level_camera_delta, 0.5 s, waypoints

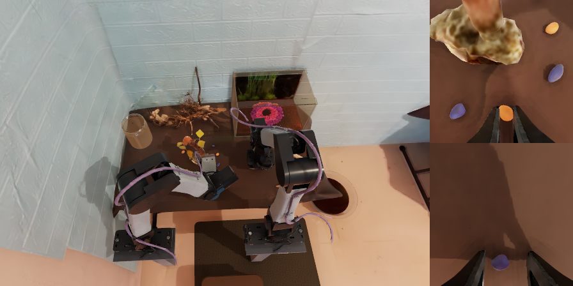R 166 916 441, 2 100 0, 100 -2 -1, 33. L -41 912 410, -9 73 68, 99 1 12, 10. Camera 930, -1 85 52, 100 2 0

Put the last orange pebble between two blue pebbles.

R495499497498500503501 L502501501500500500490
